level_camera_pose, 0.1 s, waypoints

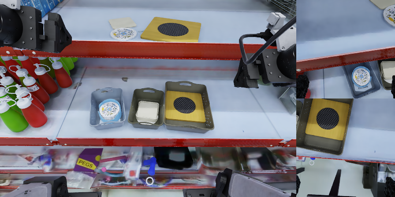R 262 239 282, -3 87 48, 100 1 5, 94. L -216 164 333, 13 58 80, 99 0 -16, 94. Camera 548, 2 73 68, 100 -2 0
R566560320497587548600501505094 L446541333513558580599500484094

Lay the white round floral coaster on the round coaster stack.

L457536333506555583600499493094
